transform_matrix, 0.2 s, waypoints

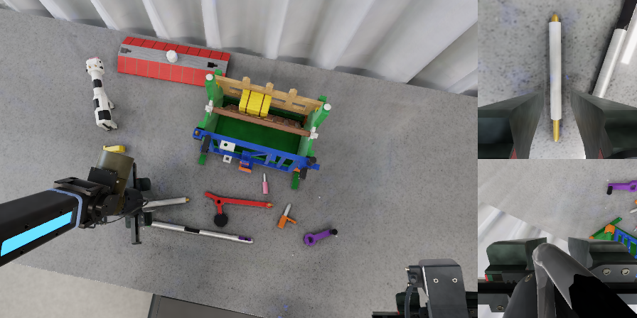R 289 -314 257, 64 -12 -76, -24 91 -35, 30. L 327 186 17, 7 -25 -97, -96 -29 1, 28. Camera 311 -16 768, 21 3 -98, 18 -98 1
right matrix: -0.729 -0.238 0.642 0.289 -0.405 0.906 -0.124 -0.314 -0.553 -0.350 -0.756 0.257; gripper: 0.030
left matrix: 0.283 -0.957 0.066 0.327 -0.924 -0.290 -0.249 0.186 0.257 0.010 -0.966 0.017; gripper: 0.028

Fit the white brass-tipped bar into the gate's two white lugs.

right matrix: -0.728 -0.238 0.643 0.289 -0.405 0.906 -0.124 -0.314 -0.553 -0.350 -0.756 0.257
left matrix: 0.284 -0.956 0.072 0.330 -0.923 -0.293 -0.250 0.185 0.260 0.005 -0.966 0.015
